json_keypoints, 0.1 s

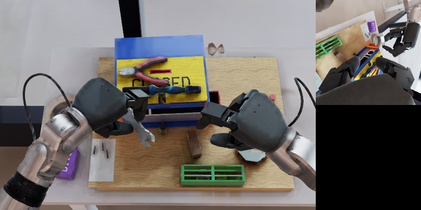R 286 -64 233, 13 73 -68, 27 63 73, 31, tips -12 57 127, -13 96 125, -47 34 57. L 319 70 186, -8 -55 -83, 62 -68 39, 14, tips 23 67 118, 27 87 123, 51 33 44. Camera 3 2 892, 45 3 -89, 4 -100 -1
{"right": {"points": [270.4, -150.8, 314.5, 279.2, -79.6, 215.0, 292.8, -47.7, 251.8], "thumb": [-11.8, 57.0, 127.1], "index": [-12.6, 95.7, 124.7], "middle": [-47.3, 34.2, 56.8]}, "left": {"points": [328.6, 136.0, 285.6, 330.2, 58.7, 192.3, 308.8, 81.9, 179.0], "thumb": [22.8, 66.8, 118.2], "index": [26.5, 87.2, 123.1], "middle": [51.0, 33.2, 44.3]}}

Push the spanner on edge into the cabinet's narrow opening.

{"right": {"points": [268.5, -114.1, 323.9, 278.9, -45.8, 221.8, 281.9, -7.7, 263.1], "thumb": [-11.8, 57.1, 127.1], "index": [-12.5, 95.3, 124.6]}, "left": {"points": [344.7, 106.8, 283.2, 333.3, 21.9, 198.6, 324.4, 36.2, 187.8]}}
